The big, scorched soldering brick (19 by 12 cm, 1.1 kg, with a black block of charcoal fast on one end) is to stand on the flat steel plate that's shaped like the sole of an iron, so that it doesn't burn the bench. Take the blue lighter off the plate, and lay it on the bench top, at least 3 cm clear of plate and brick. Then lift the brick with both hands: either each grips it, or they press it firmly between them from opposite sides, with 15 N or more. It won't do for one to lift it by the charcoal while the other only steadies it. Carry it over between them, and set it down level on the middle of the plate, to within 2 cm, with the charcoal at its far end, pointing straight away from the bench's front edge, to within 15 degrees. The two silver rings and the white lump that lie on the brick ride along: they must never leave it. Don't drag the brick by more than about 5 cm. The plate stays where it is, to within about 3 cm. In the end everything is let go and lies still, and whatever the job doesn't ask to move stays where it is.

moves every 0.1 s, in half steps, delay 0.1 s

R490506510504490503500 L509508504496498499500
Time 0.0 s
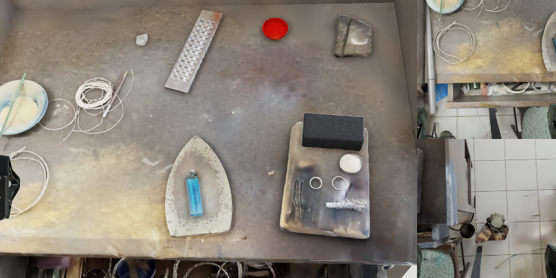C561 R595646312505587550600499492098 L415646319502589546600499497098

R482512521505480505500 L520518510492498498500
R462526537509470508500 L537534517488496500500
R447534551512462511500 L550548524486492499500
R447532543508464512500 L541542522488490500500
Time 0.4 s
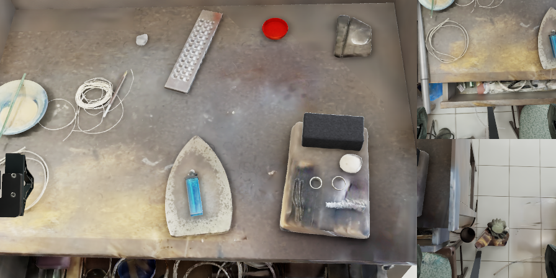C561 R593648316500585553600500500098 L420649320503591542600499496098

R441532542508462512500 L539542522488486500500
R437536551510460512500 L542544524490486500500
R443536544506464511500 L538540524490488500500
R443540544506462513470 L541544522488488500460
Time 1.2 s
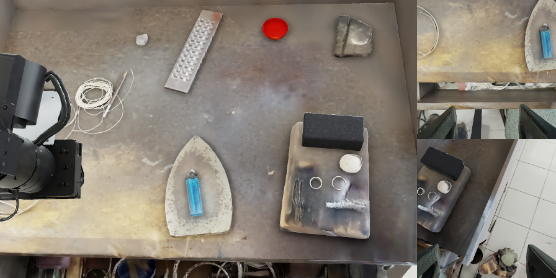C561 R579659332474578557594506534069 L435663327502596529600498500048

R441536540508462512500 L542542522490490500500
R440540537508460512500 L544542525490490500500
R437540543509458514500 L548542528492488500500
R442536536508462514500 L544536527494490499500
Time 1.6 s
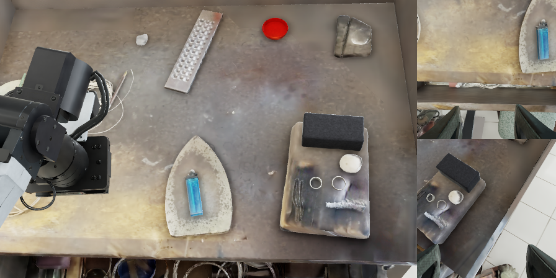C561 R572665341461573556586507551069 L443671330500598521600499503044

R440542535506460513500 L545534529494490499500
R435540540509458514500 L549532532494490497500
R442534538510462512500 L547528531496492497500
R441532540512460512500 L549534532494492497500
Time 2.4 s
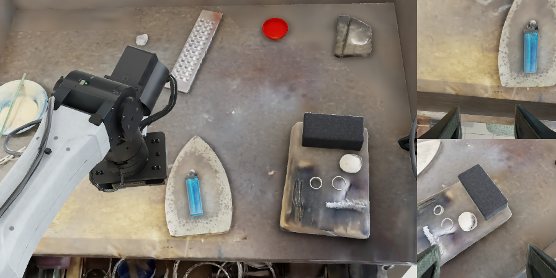C561 R558681354437566541562510578069 L456687336498600508600501509044

R446514547518462514500 L551534530495492495500
R448518537516462513500 L550536526493492495500
R452512536518464514500 L546530523495494495500
R455510532516466513500 L544528523495494495500
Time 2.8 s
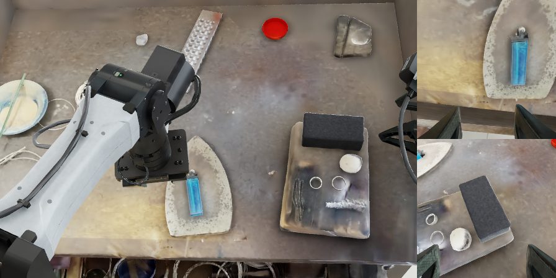C561 R551687361428561534548508588069 L463694340498600503599502512044

R459512525512470512500 L540526516495494495500
R466504516510478510500 L530516512497496495500
R471500513510482510500 L526510511499496496500
R473498513508484510500 L524508511
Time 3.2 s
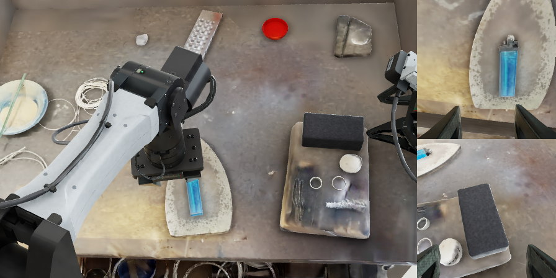C561 R547691365423558527537505593069 L467698342498600500599502513044

R473500513506484509500 L524510511499496496500
R473504511504484509500 L522512510
R475504512504486509500 L522512510497498495500
R475504512506486509500 L523512508
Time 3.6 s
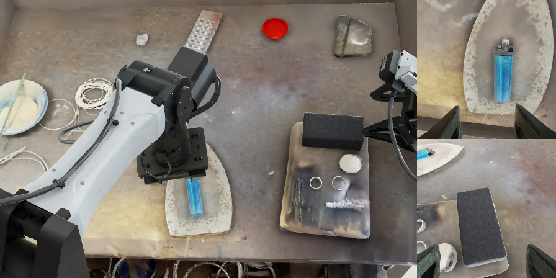C561 R545692367421556524532503595069 L468700343498600499599502514044

R478502510504486511500 L523510508498498498500
R480500506502488509500 L521504506
R483496505502492509500 L517500507
R483492503502494509500 L513498505
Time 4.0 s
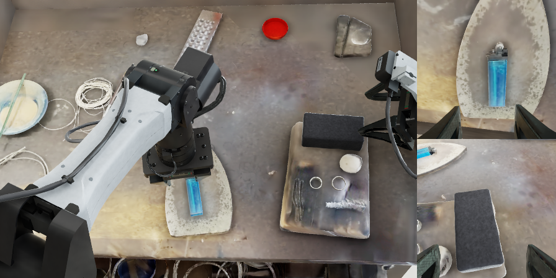C561 R544694368419555522528503596069 L470702344499600498599502515044

R484490501502494509500 L511498504
R485492501503494507500 L511500504
R485492503503494507500 L511500504
R487494502501496506500 L510500502
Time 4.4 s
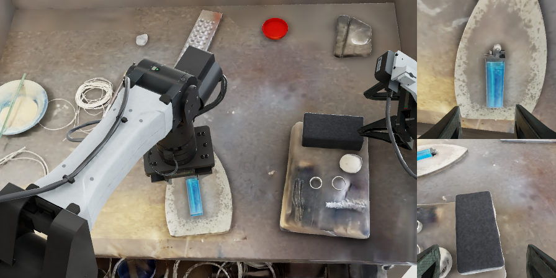C561 R544693368418554521527502596069 L471702345499600498599501515044

R492498500 L506500499
hold
hold
hold
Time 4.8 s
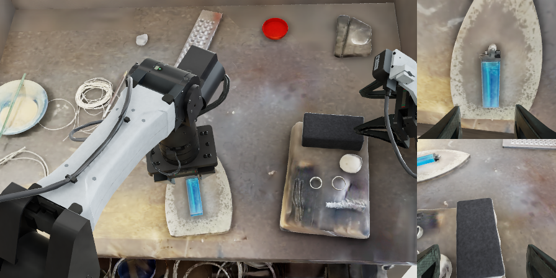C561 R542693368417552520525502597069 L472702345500600498599501515044

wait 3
L503512496
L506526491
L505544483
L504556478
L500544480
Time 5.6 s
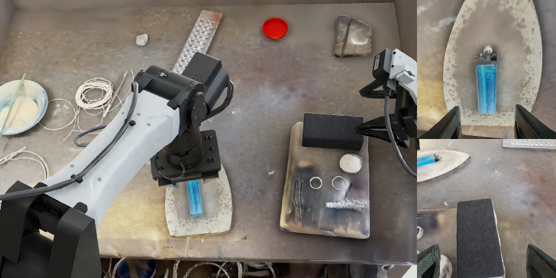C561 R542692368417552520525503597069 L473706344500600499599500515044

L499536485
L496532489
L496530489
L496528489
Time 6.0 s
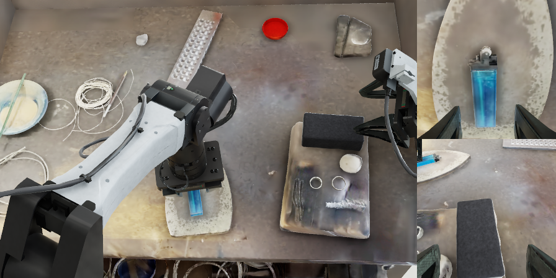C561 R542692368417552520525503597069 L474712343500600498599500515044

L496528489
L496526489
L494528489
L496528489
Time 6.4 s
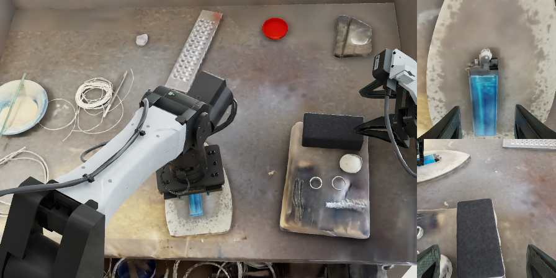C561 R542692368417552520525503597069 L474714343500600499599500515044

L496528489
L494524489
L494518489
L494516491
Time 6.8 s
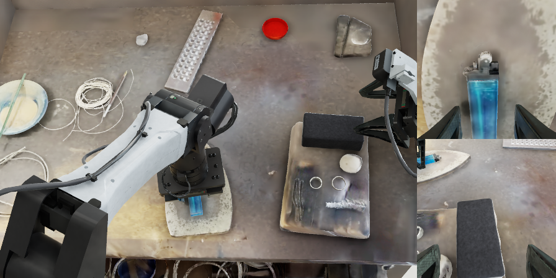C561 R542692368417552520525503597069 L474716343500600499599500515044

L494514491
L494514491
L495510493
L498504498
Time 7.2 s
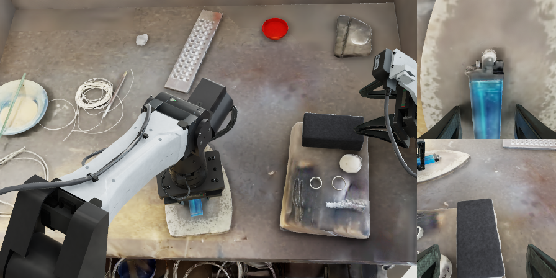C561 R542692368417552520525503597069 L473717342499600498599501515044

L498502498
L498504498
L498502498498498500490
L498500498498498500490
L496498497498498500474
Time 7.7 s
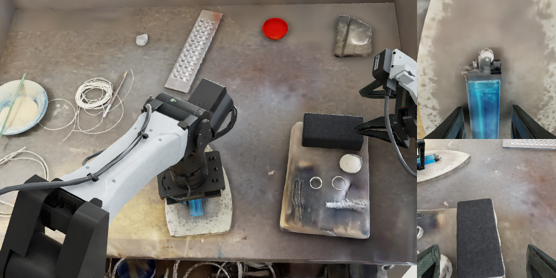C561 R542692368417552520525503597069 L474717342501600498599500516037

L496498497500500502478
L494498499500500502490
L496498499500500502494
L496498499500500502494
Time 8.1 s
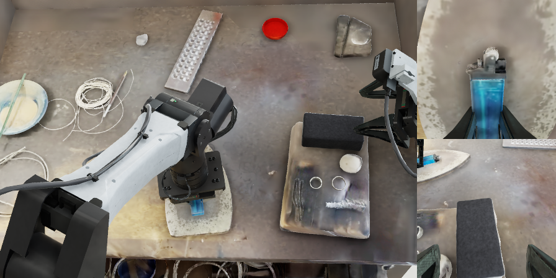C561 R542693368417552520525503597069 L474717341501600497599499516020

L496498499500500502494
L496498499500500502504
hold
R494508499 L493488503
R487514495 L491476502
R479526494 L469460512
R476540487 L452444525
R481536484 L454440536509500496500
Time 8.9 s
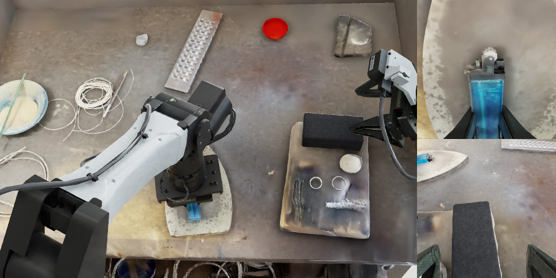C561 R540694369417551521525500597069 L472717339498600493599503516019

R484536487 L442438548513502494500
R486540487 L436438549513504494500
R488538488 L444438546516506493500
R489544486494500499500 L438444549518506493500
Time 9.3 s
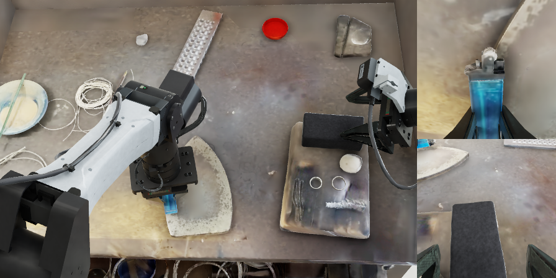C561 R537698369417551521525500597069 L461715342498600490598504518020

R490550490 L434452546515508495500
R492550488494500499500 L441458544515508495500
R494544487492500498500 L441470542515508497500
R496534487494500499500 L448478539513508496500
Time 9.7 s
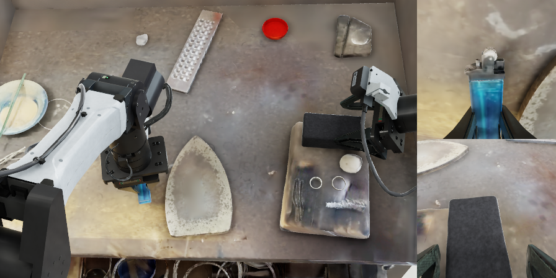C561 R536703369417551521525500597069 L451714346499600491598502519020

R498526489 L452484536513508496500
R498524489 L460488529511506498500
R498524487 L471496523509506498500
R498522487 L479504516506506499500
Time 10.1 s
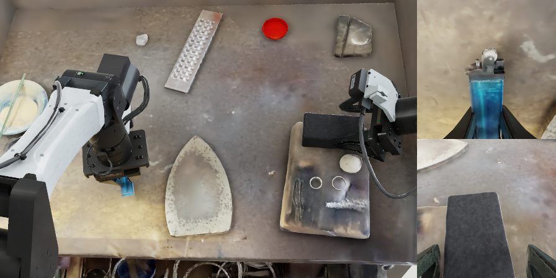C561 R536704369417552521525500597069 L444714350500600494598501518020

R498520487 L481508513506506499500
R498520487 L482510511
R498520487 L482510509
R498514491 L484504511
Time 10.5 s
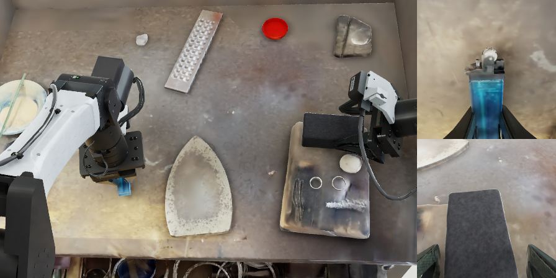C561 R535705368417552521525501597069 L442716351501600496599500516020

R499506496 L486508509
L488512510
L491512506
L491510506
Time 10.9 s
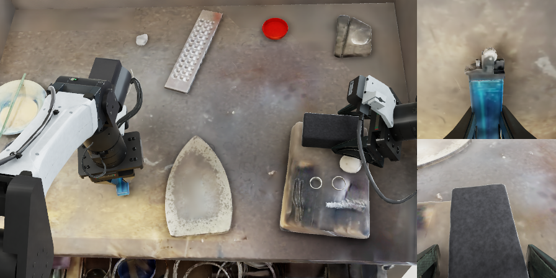C561 R535707367417552520525502597069 L441718352501600497599500516020

L491504506
L491502506
L490502508
L490502508
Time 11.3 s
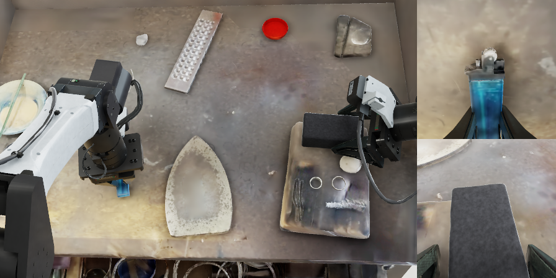C561 R535707367417552520525502597069 L441718351501600496599500516020

L493500507
L495500505
L499498504
hold
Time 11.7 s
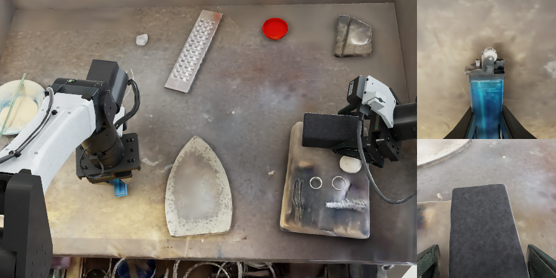C561 R535707367417552520525502597069 L440719352501600497599500515020

hold
hold
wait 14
R500500500500500500460 L500500500500498500531
R500500500500500502460 L500500500500500500531
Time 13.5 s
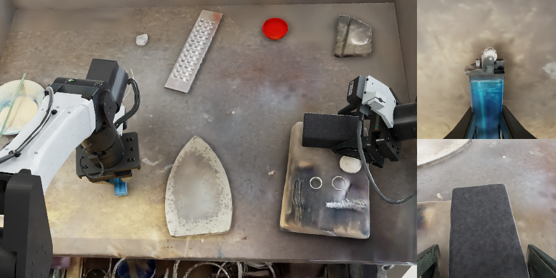C561 R535707368417552520525502597060 L440718352501600497599500515026

R499498496498498502460 L500490498500500500516
R498500498498500502460 L502478498
R500500498498500502460 L520456490503494494500
R498500498498500502460 L536438483509488487500
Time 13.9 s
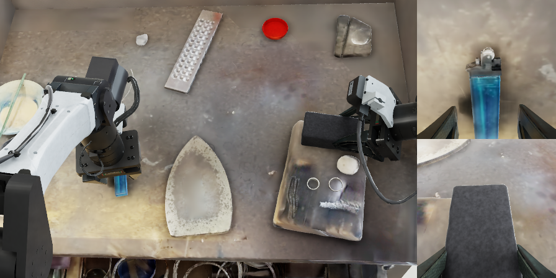C561 R535707368417552521525501597049 L440718353501600498599500515050

L536440481509488487500
R498500498491500502490 L552432471516482481500
R500498498487500504490 L571438459519476475500
R500498500489500504490 L565454458512480478500
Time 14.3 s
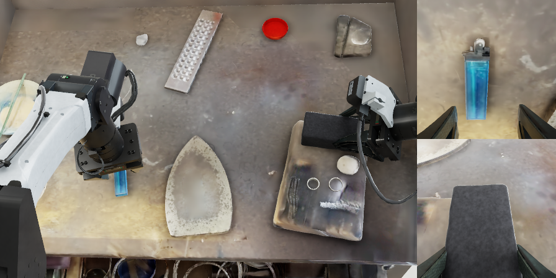C561 R535707368417553520524501597049 L444711352505600505597494522050

R500496502485502505490 L572456455511476474500
R497496504480502506490 L576462454516474470500
R497496504480504508490 L564470453511478476500
R497494504480504508490 L569466450511476474526
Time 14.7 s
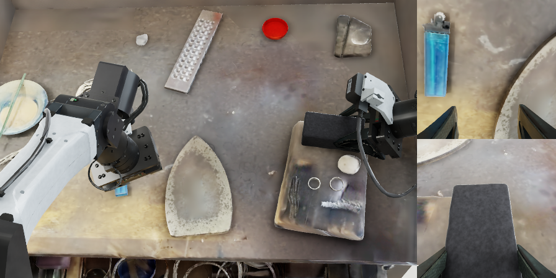C561 R535707368418555517523504597049 L454706349515597517593481531050

R497494506478504510490 L575470451514472470526
R497494504482504511490 L560476451507478475512
R495492503484504511490 L565476447507476473500
R495492505484504511490 L571478451512472472500
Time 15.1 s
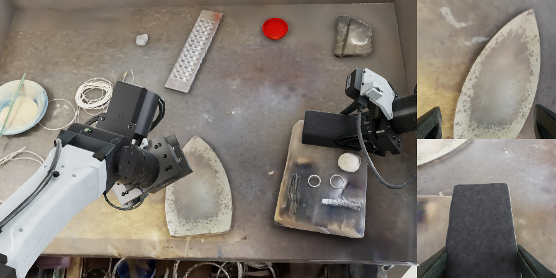C561 R536706368418555514523509597049 L464703345524593528586466538075

R495492505484504511490 L559484450508476477500
R495492505488504510490 L559484448508474477500
R495490505490504510490 L560486453513470476500
R495490505490504510490 L545490456508474481500
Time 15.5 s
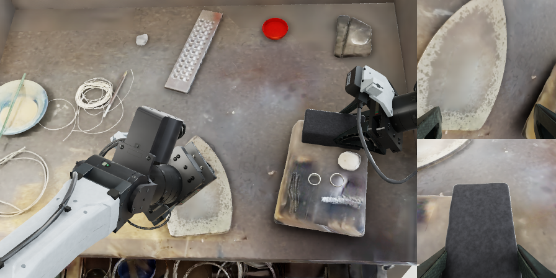C561 R536706369418556512523512597049 L476701340532586540577451542075

R495490505490504510490 L548492454508472479500
R495490505490504510490 L553494457513468476500
R495490505490504510490 L541494459510474482500
R495490505492504511490 L543498457510472480500
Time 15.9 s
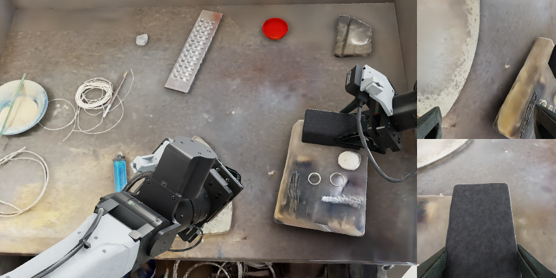C561 R536706369418556512523513597049 L488700336537578550565439545075

R495490503492504509490 L548496462515468476500
R495490503492504509490 L535498464512472482500
R496492501494504509490 L536504462510470482500
R496492499497502507490 L543508466514468480500
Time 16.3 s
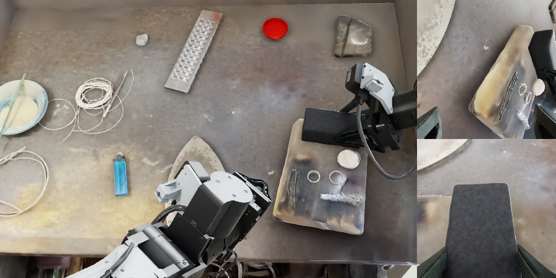C561 R536706370417555512524515596049 L498699332540568561552428546075

R496492497497500507490 L533516468509472485500
R495494495497500506490 L531534467507470487500
R496494497499500506490 L532532474511468484500
R494494497 L528530473511472488500
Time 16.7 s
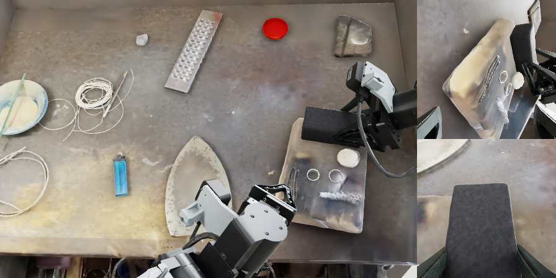C561 R536706370417554512525516595049 L509698329540557572536418544075

R495494495 L519534477508476489500
R495494495 L514526489508476489500
R495496495 L514526489508480491500
R497496495 L514520489508482491500
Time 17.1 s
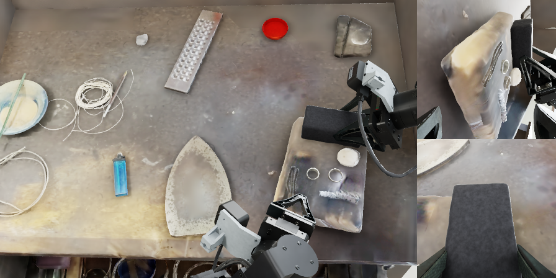C561 R536706370417554513525517595049 L515703326536550579526413543075

R497496495 L516506491508486491500
R498496498 L516502493508488491500
R498496498 L512498492505492493500
R498496498 L507504493505492493500
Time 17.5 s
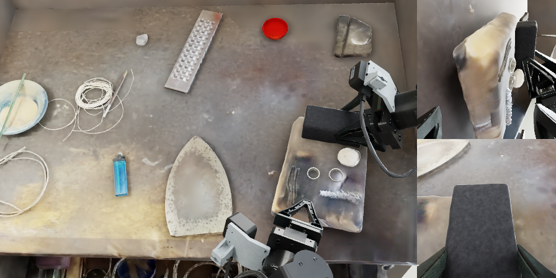C561 R536706370416552513525517595049 L518705326532545583519411541075

R498496498 L507506497508490491500
R498498498 L509512498508490491500
R498498498 L507512495507490493500
R498496498 L503506493505494497500
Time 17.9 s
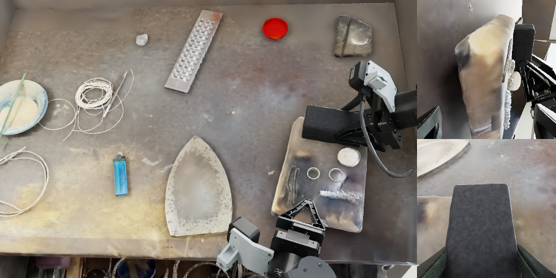C561 R536706370416552513525517595049 L519707327530540586513409538075

R498498498 L503498493
L504496491
L504496491
L504498489
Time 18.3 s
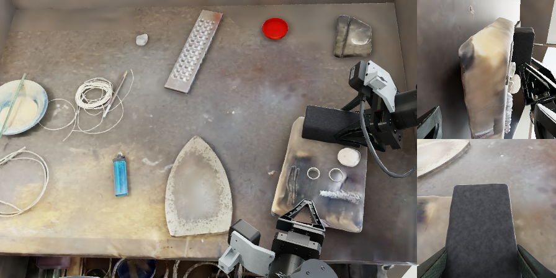C561 R536706370416552513525517595049 L519707327529539588511408537075

L503500493
L501500496
hold
hold
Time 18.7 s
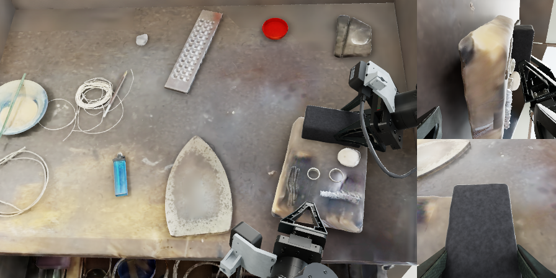C561 R536706370416552513525517595049 L519707327529539588511408537075

L497500506
L495500513500504500500
L493504523500506500500
L493510527497510504500
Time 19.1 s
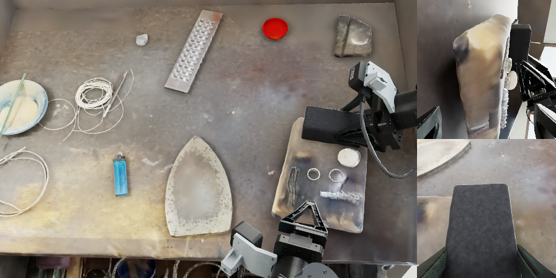C561 R536706370416552512525517595049 L520706327530537588509407536075

L489516526497508507500
L492520523496510509500
R502496502 L497520518498510508500
R502496502 L498520520498510508500
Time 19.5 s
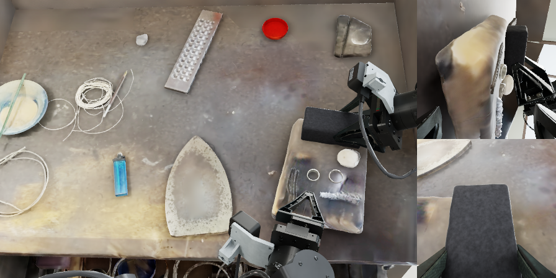C561 R535706370416553512525517595049 L520706330532537587509407536075

R502496502 L498520520498508508500
R502496502 L498518520497510507500
R502496502 L502514521499510506500
R502496502 L503506517499508504500
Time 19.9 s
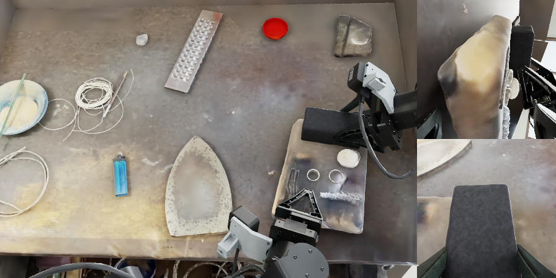C561 R535706370416553512525517595049 L519708333534538586511408536075

R502496502 L504506513499506504500
R502496502 L502504509499506504500
R502496502 L500504510499504504500
R502496502 L500504510
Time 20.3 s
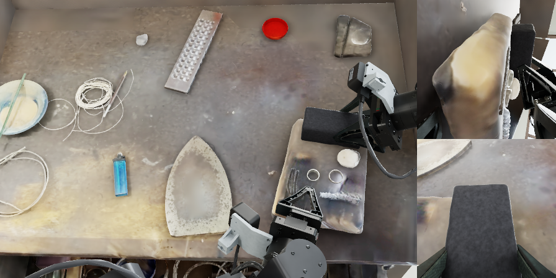C561 R535706370416553512525517595049 L520708333536538585512408536075

R502496502 L498504510
R502496502 L498504508
L499504504
R502496502
